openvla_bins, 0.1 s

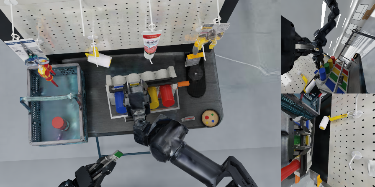R -20 -30 1398, -11 -72 69, 99 -15 1, 43. L -103 226 1311, 76 -64 -12, -45 -64 63, 14. Camera 1603, 0 -22 -97

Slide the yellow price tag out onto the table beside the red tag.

128 128 128 128 128 128 90 128 128 128 128 128 128 0
